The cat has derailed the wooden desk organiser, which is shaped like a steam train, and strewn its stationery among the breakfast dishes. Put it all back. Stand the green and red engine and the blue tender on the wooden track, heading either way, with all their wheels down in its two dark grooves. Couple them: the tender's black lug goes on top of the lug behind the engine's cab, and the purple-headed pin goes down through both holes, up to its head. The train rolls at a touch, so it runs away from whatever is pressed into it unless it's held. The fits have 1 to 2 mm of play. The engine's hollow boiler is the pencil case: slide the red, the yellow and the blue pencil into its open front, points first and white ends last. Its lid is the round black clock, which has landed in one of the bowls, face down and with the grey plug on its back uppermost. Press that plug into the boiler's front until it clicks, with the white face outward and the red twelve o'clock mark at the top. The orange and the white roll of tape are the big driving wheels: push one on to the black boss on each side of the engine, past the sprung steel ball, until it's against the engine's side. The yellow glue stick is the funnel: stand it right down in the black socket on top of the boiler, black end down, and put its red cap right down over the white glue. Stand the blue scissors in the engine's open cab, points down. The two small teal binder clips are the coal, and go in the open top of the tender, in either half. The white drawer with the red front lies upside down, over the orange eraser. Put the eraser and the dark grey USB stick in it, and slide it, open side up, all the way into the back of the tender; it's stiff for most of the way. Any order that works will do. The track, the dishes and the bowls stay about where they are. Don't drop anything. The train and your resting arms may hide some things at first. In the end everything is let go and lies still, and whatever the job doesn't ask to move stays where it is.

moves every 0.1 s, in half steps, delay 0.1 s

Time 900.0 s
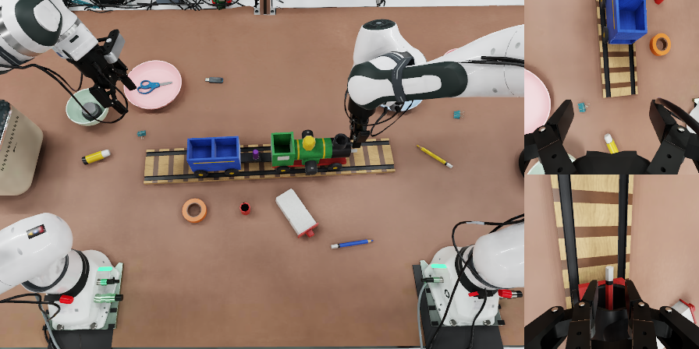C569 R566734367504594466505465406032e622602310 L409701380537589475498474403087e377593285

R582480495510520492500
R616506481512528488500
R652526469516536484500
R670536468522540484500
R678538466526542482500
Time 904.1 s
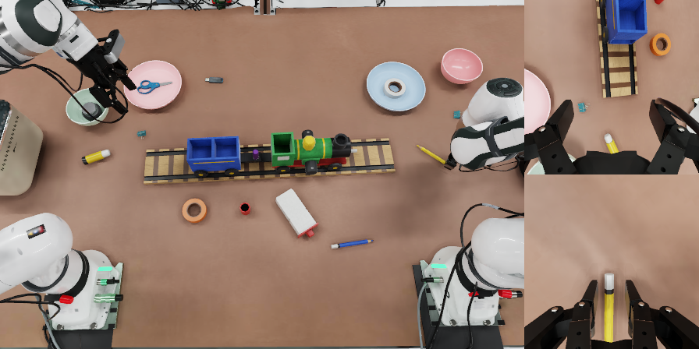C569 R644755357513599490439500421032e636595295 L409701380537589475498474403087e377593285

R504520508
R504516510
R504512510
R504510508
R504508508
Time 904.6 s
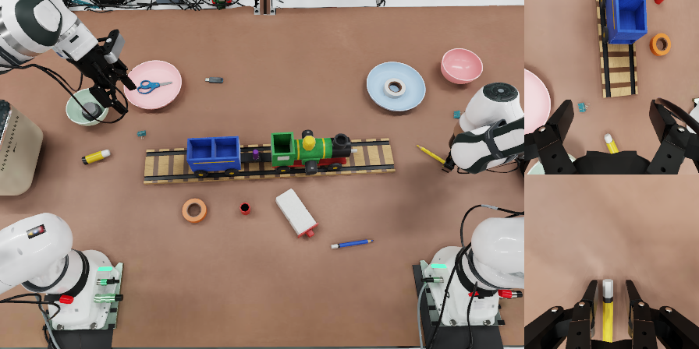C569 R644759357513599490439500421032e638596300 L409701380537589475498474403087e377593285

R504506506
R502506506
R502506506
R502506506
R502506506
R502506506498502498468
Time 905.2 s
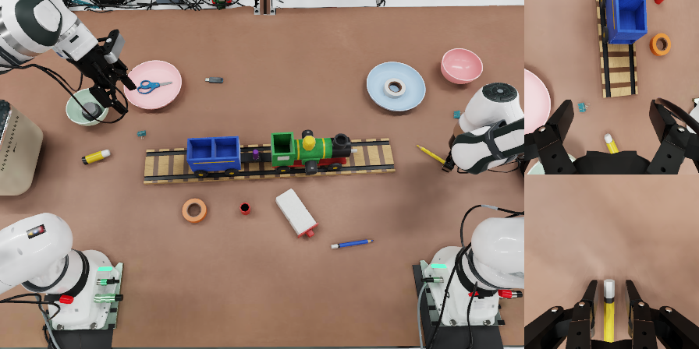C569 R645759357514599490439500421032e638597300 L409701380537589475498474403087e377593285

R502506504498502500468
R500500500500500500468
R500500500500500500483
R500500500500500500490
R500500500500500500490
